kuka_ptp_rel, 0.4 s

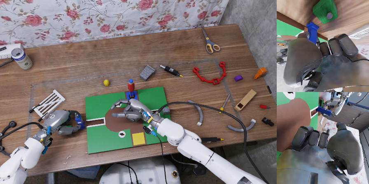R joints -52 -34 -38 -106 23 -3 -4, 481 83 146, -12 98 -14, -87 -3 49, 32, tips -68 -145 225, -66 -188 228, -24 -140 128, -9 -151 127, 10 -155 115. L joints 58 51 15 -78 26 -35 0, 497 252 42, 0 -50 -87, 100 -2 1, 22, tips -64 157 207, -65 189 208, -31 151 116, -11 156 108, 6 158 101. Camera 112 38 1037, 45 -8 -89, -17 -98 0

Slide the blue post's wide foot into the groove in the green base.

R: GRIP(30.8)
L: PTP_REL {A1 -0.20, A2 -0.43, A3 0.20, A4 2.19, A5 -0.05, A6 -3.41, A7 2.70}
L: GRIP(0.0)
